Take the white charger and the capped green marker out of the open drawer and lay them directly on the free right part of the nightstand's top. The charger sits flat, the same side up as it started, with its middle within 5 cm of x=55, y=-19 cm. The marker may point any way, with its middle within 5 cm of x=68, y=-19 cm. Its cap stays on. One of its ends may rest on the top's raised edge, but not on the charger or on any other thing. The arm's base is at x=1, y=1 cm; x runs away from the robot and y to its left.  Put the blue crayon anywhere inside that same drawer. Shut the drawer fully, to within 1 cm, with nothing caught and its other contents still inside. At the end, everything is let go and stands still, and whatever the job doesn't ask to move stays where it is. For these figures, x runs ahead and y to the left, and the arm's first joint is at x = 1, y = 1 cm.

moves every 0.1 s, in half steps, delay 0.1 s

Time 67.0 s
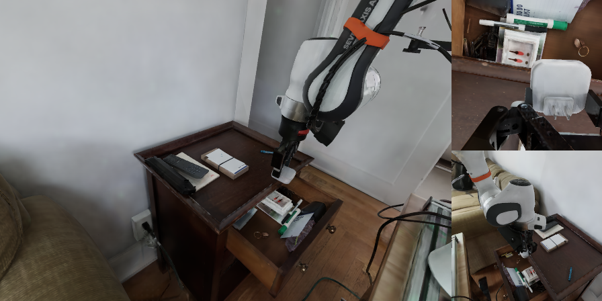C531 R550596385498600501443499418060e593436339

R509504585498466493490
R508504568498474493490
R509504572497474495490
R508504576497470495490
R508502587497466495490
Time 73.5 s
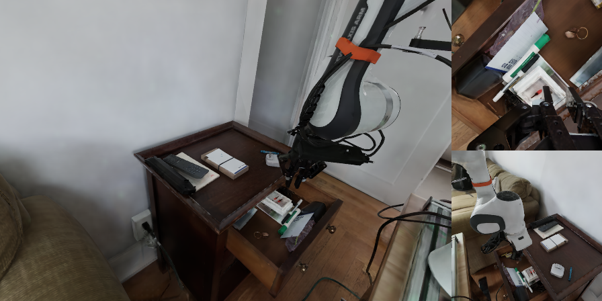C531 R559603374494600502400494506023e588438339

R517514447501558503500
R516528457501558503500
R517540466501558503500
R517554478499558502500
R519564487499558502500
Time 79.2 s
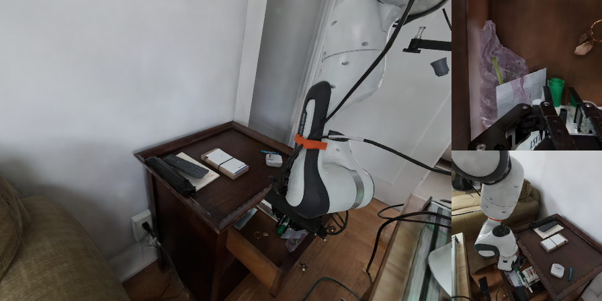C531 R558640369491599508426488566023e575478367

R508510494
R508510494
R508510494
R508514494
R508518494
R508518494499500497477
R508518494499500497477
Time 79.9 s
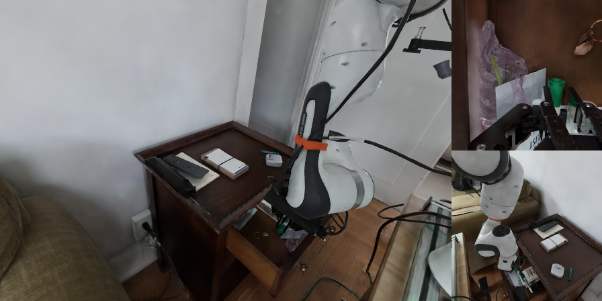C531 R558640369492599508425488566019e575478367

R508516494499500497481
R508514494499500497484
R508514494499502497484
R508514494499502497484
R508514494
R508514494
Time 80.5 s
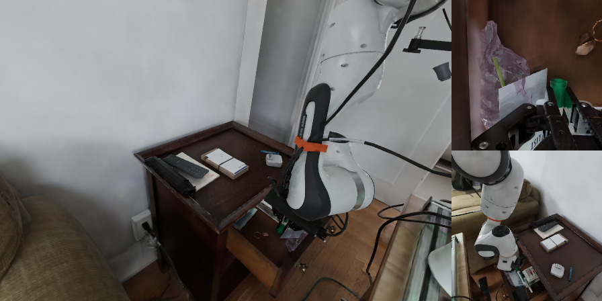C531 R558641369492599508426488566016e575478367

R508514494
R508514494
R508514494
R508514494
R508514494
R508514494
R508514494
R508514494
R508514494
R508514494
R509480492
R511446491
R512400489
R512356489
R510324488
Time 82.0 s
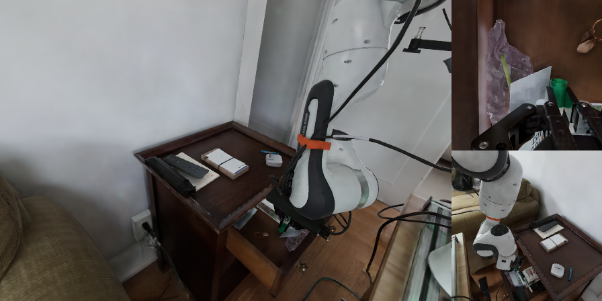C531 R559635369492599509425488566016e576472364

R509352486
R512344483
R511346497495500496490
R508340513
R503360530497484497490
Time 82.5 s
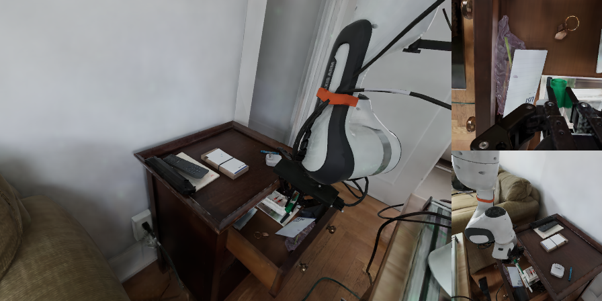C531 R559613370493599508425489566016e582450350

R500382540497466497490
R498416546497454497490
R496442551495448496490
R490464564495446496490
R484476577495444496490
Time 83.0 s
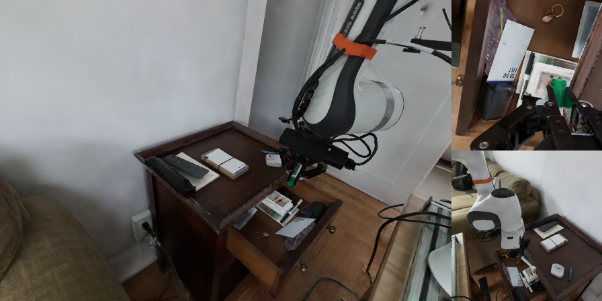C531 R558599380493600506411491546016e589437337

R479484586495444496490
R478488590495444496490
R479494594494444494490
R479500594494444494490
R476502595494444494490
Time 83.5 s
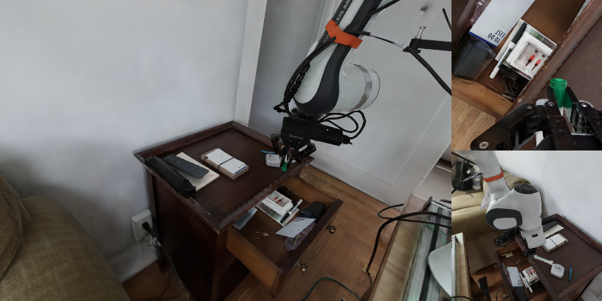C531 R554597396494600503401494513016e590438341

R476502595493444496490
R476502597493444496490
R474500597493442496490
R470500595495442496490
R466498594495442496490
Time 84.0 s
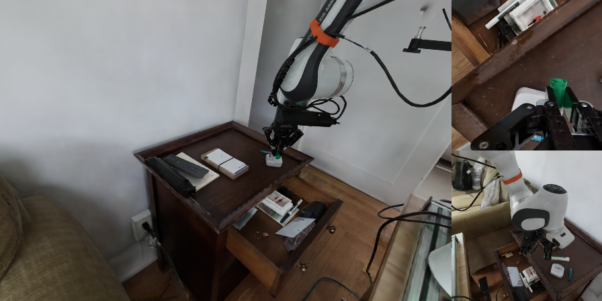C531 R552597413497600501402498479016e590444349

R466498594493444496490
R466498594493444496490
R466496596492444498490
R465496598492442498490
R465496598492442498490
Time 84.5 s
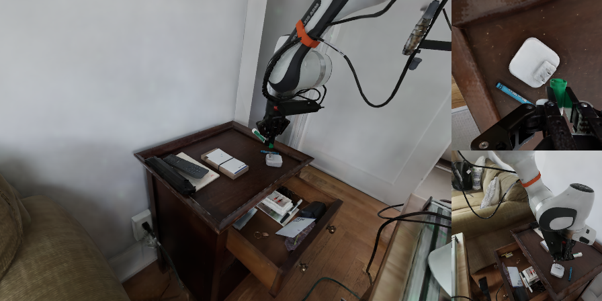C531 R548597430501600499415500448016e590451357

R465496598492442498490
R464498595494444498490
R464502594494444498490
R466518588494448498490
R468530580494454498490
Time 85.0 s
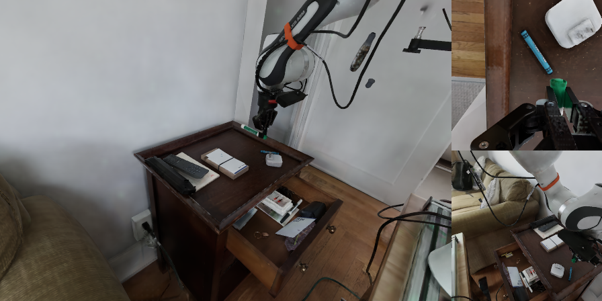C531 R545599446505600498437502422016e589462365

R473528561494468500490
R475536538494480500490
R478536523495488503490
R481532513495492503490
R482526509495494503490
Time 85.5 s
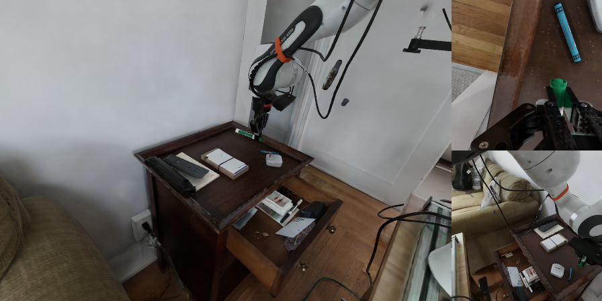C531 R543608452506600497447501415016e588472371

R482518509
R482510509
R482500509
R482498509
R483498507
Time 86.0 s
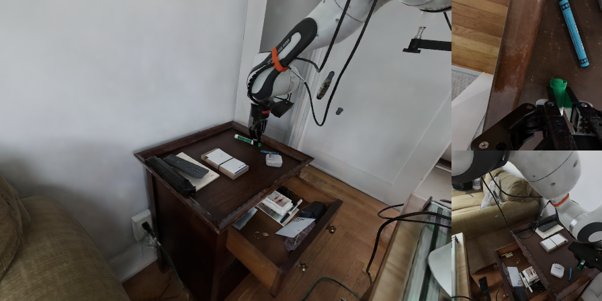C531 R543613453507600496447500415016e587476372

R483500507
R483500507
R483500507
R484500505
R484500505
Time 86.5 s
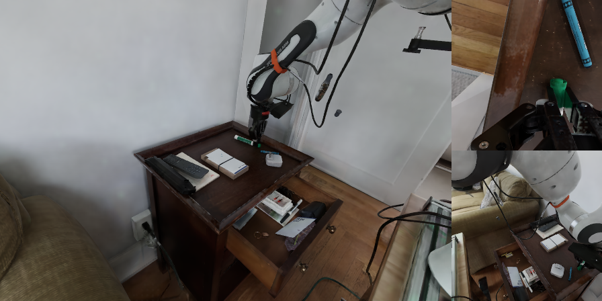C531 R543614453507600497447500415016e587478373

R484500505
R484500505
R484500503
R484500503
R486500504
R489500501
R492500500
R494500498
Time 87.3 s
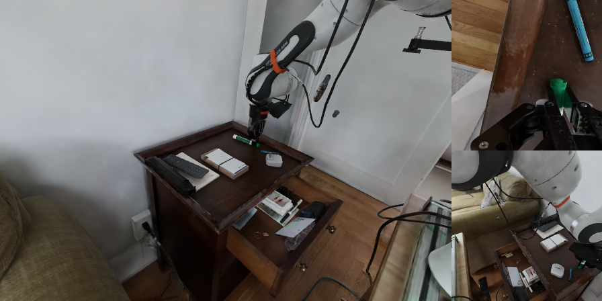C531 R542614454505600497449500414016e587478373

R497500497
hold
hold
hold
hold
R501498496500500500514
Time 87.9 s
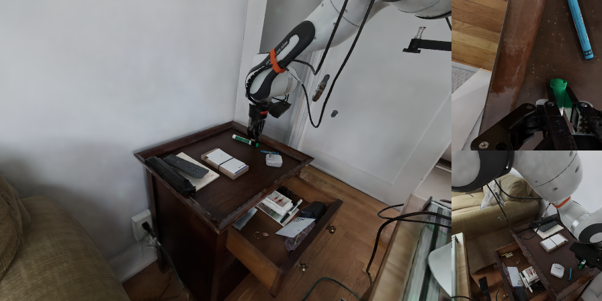C531 R541614454505600496449499414016e587479373

R501498496500500500511
R504466493500500500511
R509434492
R523418486502490501500
R538412474502480501500
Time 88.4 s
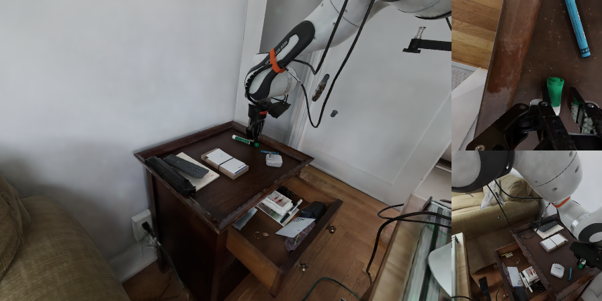C531 R540612454504600496450499413026e588477373

R553426458501468503500
R562442448503460503500
R563462446505460504500
R558472449507464504500
R550478453507470504500
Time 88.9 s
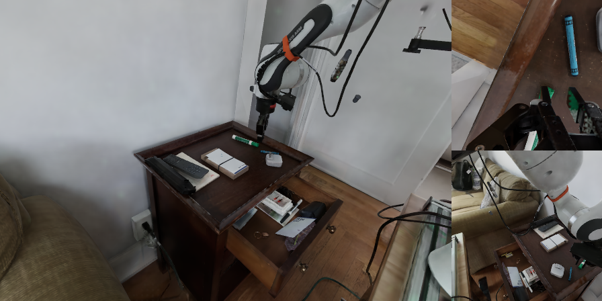C531 R548606449503600496470498405026e593468371

R539478462505478504500
R533476468505482504500
R529474475505484504500
R527474479507486504500
R527474481508486502500
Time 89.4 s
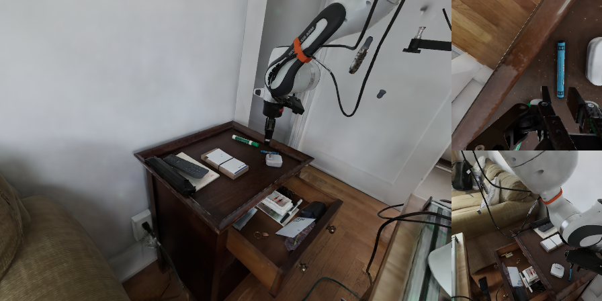C531 R552607444501600496482497402026e597464370

R527474481508488502500
R527474481508488502500
R521474486508492502500
R520474490506496502500
R517474493506498502500
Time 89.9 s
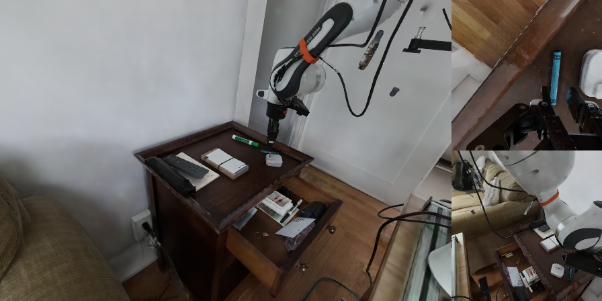C531 R554607442501600497489497401026e599463369

R514474496506498502500
R512474495506500500500
R512474495506500500500
R513476493
R513484493
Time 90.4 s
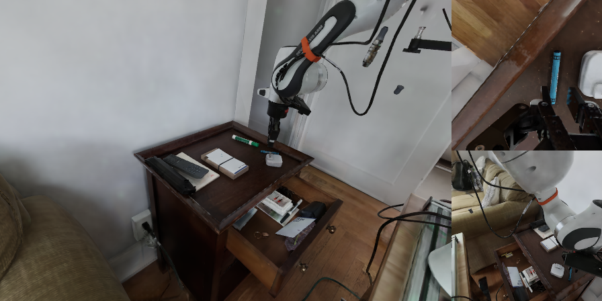C531 R554605442500600499490499401026e600461368

R510492495
R507500498
R502506501
R499506502
R497506503
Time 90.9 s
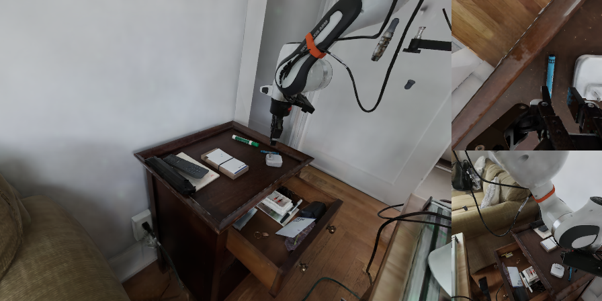C531 R556603440500600499490500401026e601459367

R496504505
R496504505
R496504505
R496504505
R496504505
R496504505
R496504505
R498504506
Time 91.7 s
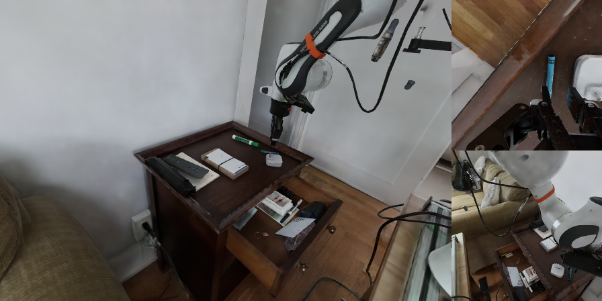C531 R556603440501600500489500401026e600459367

R499504504
R499504502
hold
hold
hold
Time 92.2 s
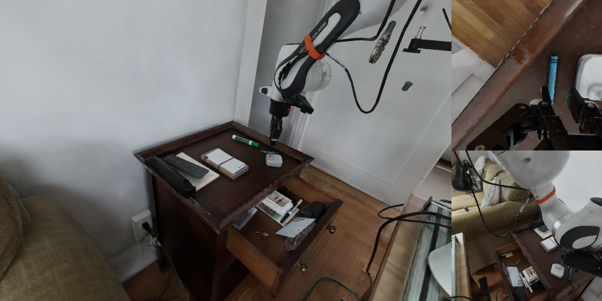C531 R556604441500600500489500401026e600460368

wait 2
R499516497
R499530497
R498540499
R497538501
R496536505
R496528505
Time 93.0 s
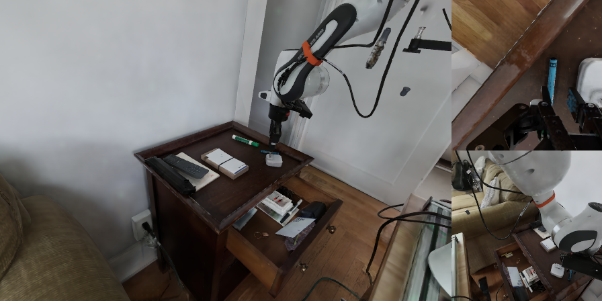C531 R556609440501600499489499401026e599462369

R496524505
R498518506
R498518506
R498518506
R498516506
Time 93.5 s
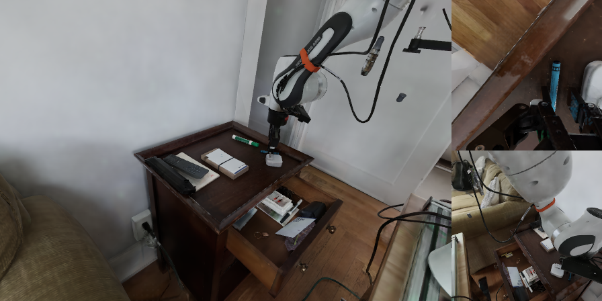C531 R556612440501600499489499401026e599465371

R497514503
R497510503
R499506504
R499504504
R499502504
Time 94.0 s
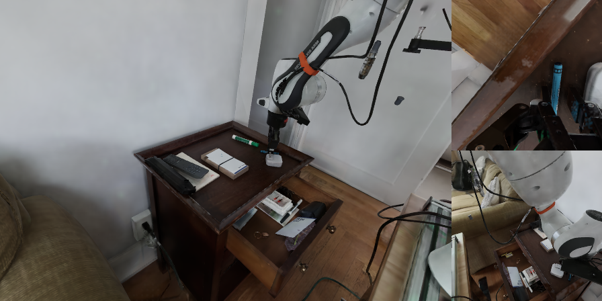C531 R556614441501600499489499401026e598466371

hold
hold
hold
hold
hold
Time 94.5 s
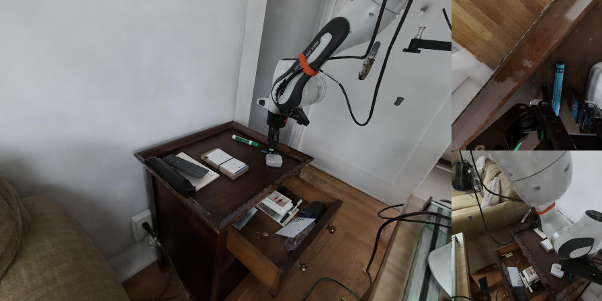C531 R555615441500600500489500401026e598467371

hold
R500502500
R500502500499500502474
R500502500499500502474
R500502500500500500477
R500500500500500500486
R500500500500500500493
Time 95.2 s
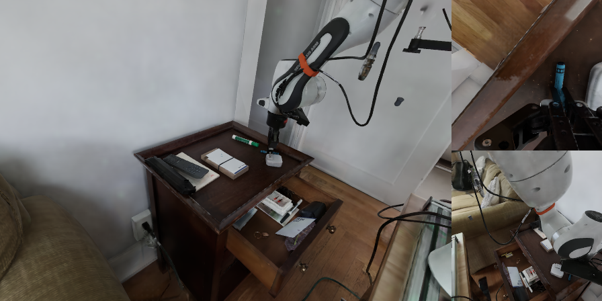C531 R555615441500600500489500401007e598466371

R500500500500500500493
R500500500500500500493
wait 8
R500464500
R500428500
R499386483500502500493
R500354460498504499493
R502374419494512498493
R503406385492518500493
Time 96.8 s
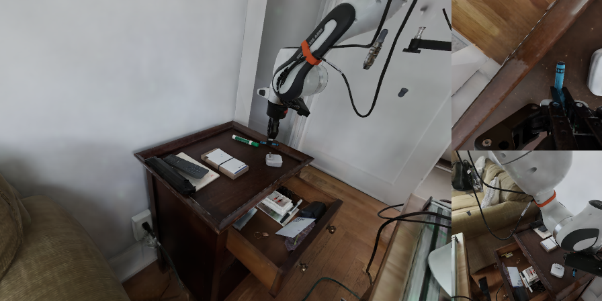C531 R553604444499600503488503401007e599461368

R503442363492524500493
R506468380492520500493
R504478386494520500493
R501482389496520501493
R499482384497524501493
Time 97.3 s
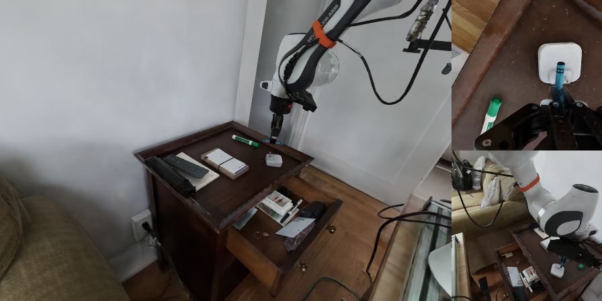C531 R552596427501600501478501402007e599449359

R499480403497518501493
R500478399499520502493
R503476398500522500493
R504476388500524500493
R506478408500518500493
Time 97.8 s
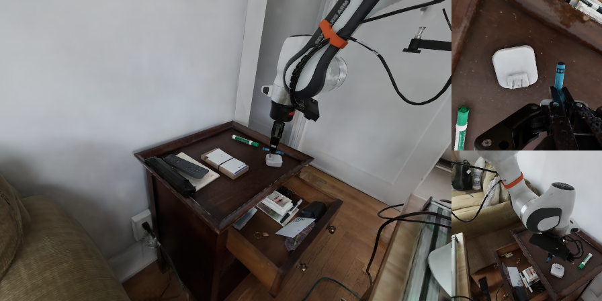C531 R550597410500600500466500406007e597444352

R507476406500520500493
R507478404500522500493
R508478394500524500493
R509480411500520500493
R508478408500520500493
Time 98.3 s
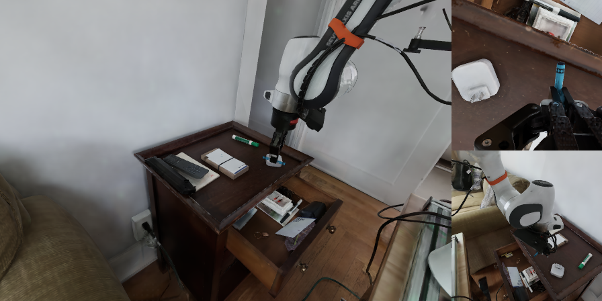C531 R547597395500600500456500410007e595440346

R509478406500522500493
R507480397500524500493
R510480415501518498493
R511480411501520498493
R510480409501522498493
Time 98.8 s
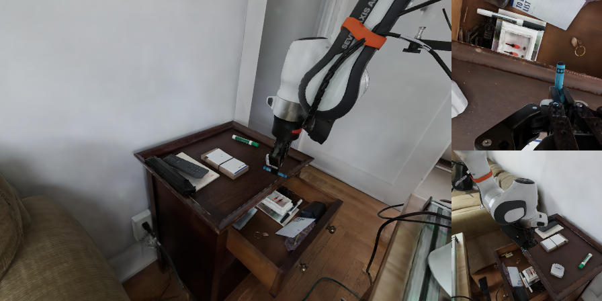C531 R546596380500600499447499415007e593437339

R508480400500524500493
R511482418500520500493
R512484416503520499493
R512488414503522499493
R510492402503526499493
